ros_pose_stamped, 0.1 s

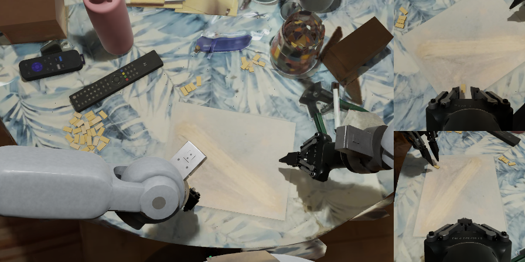R 279 -152 46, 16 55 -82, 96 -28 0, 0. L 250 49 31, 14 -18 -97, -78 -63 1, 23. Camera 98 47 1018, 26 -3 -96, -12 -99 0
right_pose: {position: {x: 0.2794, y: -0.1517, z: 0.0456}, orientation: {x: -0.763, y: -0.572, z: -0.242, w: 0.180}}
right_gripper: {position: 0.0000}
left_pose: {position: {x: 0.2498, y: 0.0489, z: 0.0314}, orientation: {x: 0.897, y: -0.427, z: 0.103, w: 0.054}}
left_gripper: {position: 0.0231}

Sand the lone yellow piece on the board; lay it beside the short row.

right_pose: {position: {x: 0.2800, y: -0.1516, z: 0.0446}, orientation: {x: -0.762, y: -0.573, z: -0.242, w: 0.180}}
left_pose: {position: {x: 0.2507, y: 0.0500, z: 0.0293}, orientation: {x: 0.897, y: -0.428, z: 0.102, w: 0.052}}
left_gripper: {position: 0.0219}
